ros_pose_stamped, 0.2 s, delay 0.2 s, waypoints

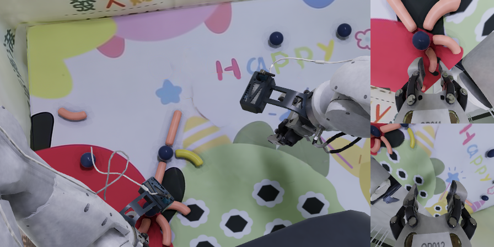R 367 -175 193, 20 28 -94, 81 -58 0, 74. L 223 137 24, 14 -19 -97, -81 -58 0, 34. Camera 116 50 1042, 31 -5 -95, -15 -99 0
right_pose: {position: {x: 0.3673, y: -0.1746, z: 0.1931}, orientation: {x: -0.875, y: -0.452, z: -0.154, w: 0.079}}
right_gripper: {position: 0.0743}
left_pose: {position: {x: 0.2227, y: 0.1366, z: 0.0239}, orientation: {x: 0.884, y: -0.453, z: 0.107, w: 0.054}}
left_gripper: {position: 0.0345}

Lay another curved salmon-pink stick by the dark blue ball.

right_pose: {position: {x: 0.3670, y: -0.1745, z: 0.1930}, orientation: {x: -0.875, y: -0.452, z: -0.153, w: 0.080}}
right_gripper: {position: 0.0745}
left_pose: {position: {x: 0.2211, y: 0.1593, z: 0.0835}, orientation: {x: 0.906, y: -0.412, z: 0.092, w: 0.039}}
left_gripper: {position: 0.0455}
